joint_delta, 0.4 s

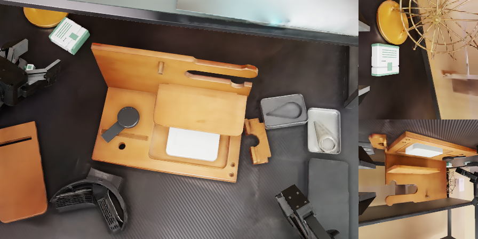R joints -21 -57 98 -110 43 36 -49, 274 -104 100, 78 63 0, 0 0 100, 34. L joints 3 27 9 -76 12 6 -36, 479 386 44, 81 -35 -47, -40 -92 0, 75. Camera 141 56 834, 30 5 -95, 17 -99 0

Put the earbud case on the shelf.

R500500500500500500500501 L390474448631468462507501
